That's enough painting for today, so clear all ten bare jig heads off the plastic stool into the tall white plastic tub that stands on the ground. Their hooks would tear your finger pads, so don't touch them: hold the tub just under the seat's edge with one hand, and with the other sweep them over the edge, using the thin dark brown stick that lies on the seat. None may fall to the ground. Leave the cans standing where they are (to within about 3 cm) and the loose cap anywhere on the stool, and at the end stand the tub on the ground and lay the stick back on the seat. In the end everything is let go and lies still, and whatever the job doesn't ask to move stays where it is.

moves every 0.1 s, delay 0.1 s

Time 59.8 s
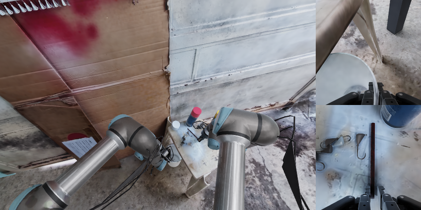C556 R566807369479598504577514562017 L504827334545583466431508428010

R500500499500500500483
R500500499500500500483
R500500499500500500483
hold
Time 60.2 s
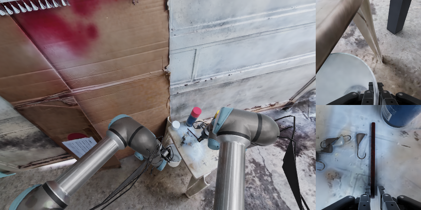C556 R566807369479598504577514562014 L504827334545583466431508428010

R500500500500500500490
R500500501500500500493
R500500501500500500493
R500500501500500500493
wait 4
R500498500
R500496499
R495495496499496498493
R490495492498491497493
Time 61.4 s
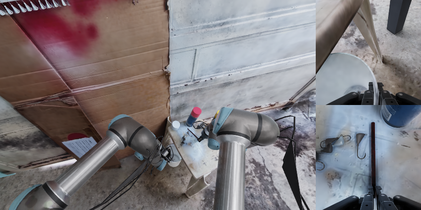C556 R566807369478598504577515562007 L504827334545583466431508428010

R486494490497487495493
R488496491497488495493
R487496489499488494493
R486497488500488493493
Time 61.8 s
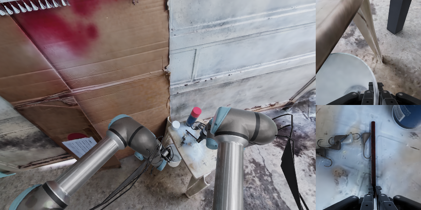C556 R564806367481598500572513568007 L504827334545583466431508428010

R485497486501487491493
R487497488502489492493
R486497487501488492493
R486497486501488493493
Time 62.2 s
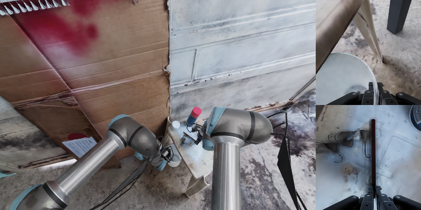C556 R560806363488599499565508576007 L504827334545583466431508428010

R485497484500488493493
R487497486500489494493
R488498485499489494493
R488498484499489494493
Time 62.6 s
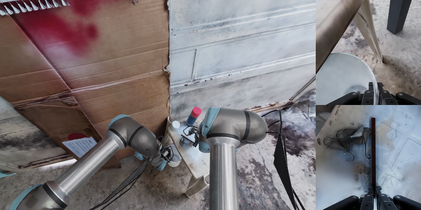C556 R557806360493600498559505581007 L504827334545583466431508428010

R488498482498489494493
R489498484498491495493
R489498483498494495493
R489498483498497495493
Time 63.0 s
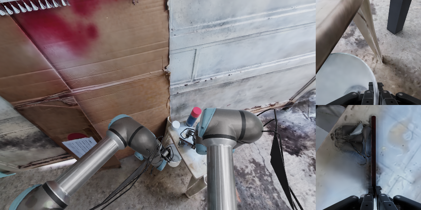C556 R554806355499600496551504586007 L504827334545583466431508428010

R489497481498500494493
R490497484499501495493
R490497483497502495493
R490497482496502496493
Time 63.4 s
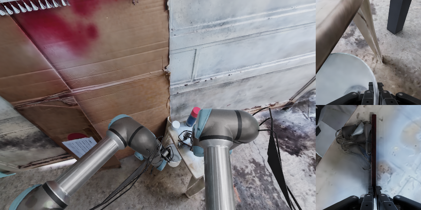C556 R552805351503600495551503586007 L504827334545583466431508428010

R489497481494503496493
R491497483494502497493
R490497482494504497493
R490497482495506496493
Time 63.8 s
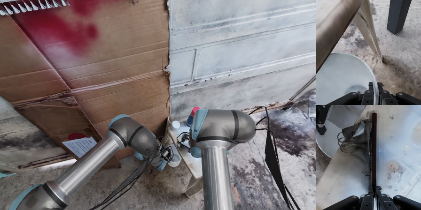C556 R549805347506599490553506585007 L504827334545583466431508428010

R489497481495508496493
R490497483496507496493
R489497483495509496493
R488497483494511496493
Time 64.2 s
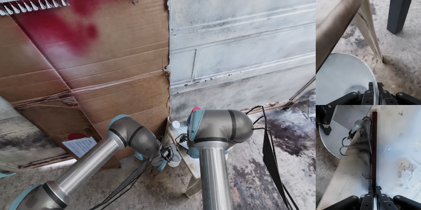C556 R547805343508599486557507582007 L504827334545583466431508428010

R487497482492513496493
R489497485493511497493
R488496485493512497493
R487496484493512497493
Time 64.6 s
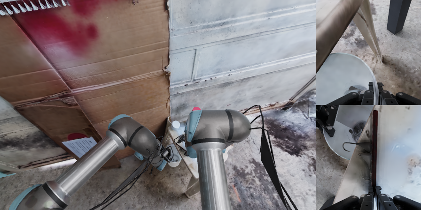C556 R544804339509597480565510575007 L504827334545583466431508428010

R485496483492513497493
R487496486493511498493
R486496486495512498493
R485496486496513499493
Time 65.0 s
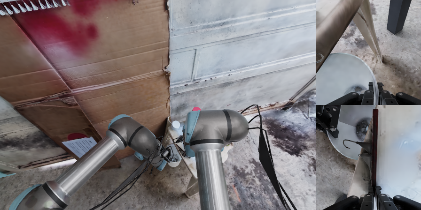C556 R541804335509596473572513568007 L504827334545583466431508428010

R483496485497514499493
R485496487498512499493
R484496487498509499493
R483496487498507499493
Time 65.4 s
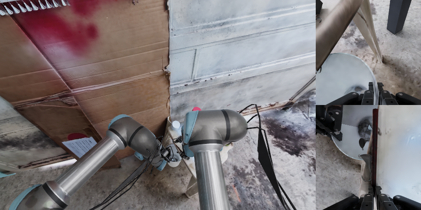C556 R538803331507595469580514558007 L504827334545583466431508428010

R482495486498505498493
R484496488499503498493
R484496488
R483496488
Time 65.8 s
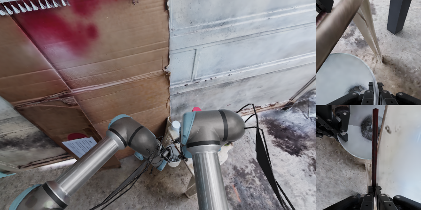C556 R534803328507594467582513555007 L504827334545583466431508428010

R482496487
R484496489
R488491492
R492485495
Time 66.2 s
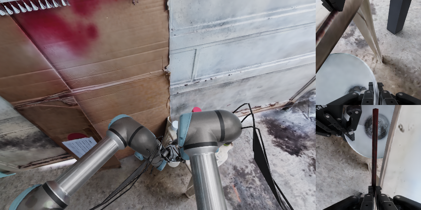C556 R530802325507594467583513555007 L504827334545583466431508428010

R496482498
R499479500502500496493
R502478501505500493493
R505476502507500490493
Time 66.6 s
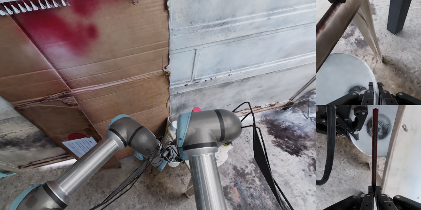C556 R529798324508594468583511555007 L504827334545583466431508428010

R505479503508500490493
R506478504509500489493
R506478504509500489493
R506477504509500489493
